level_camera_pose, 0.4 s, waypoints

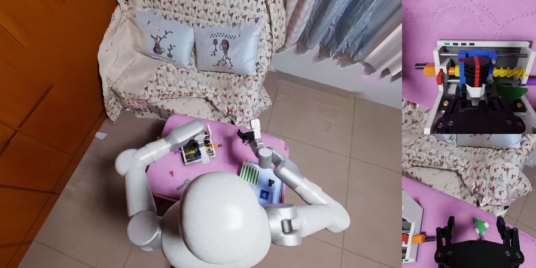R 238 1034 439, -15 57 81, 98 -1 20, 69. L -18 1134 374, 5 100 -1, -96 4 -27, 28. Camera 1262, -1 93 37, 100 2 0
R560758360485557581598499520069 L495784343505600499404504473028

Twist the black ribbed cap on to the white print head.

R559759360484557581598499520069 L495787343500600499403500474000
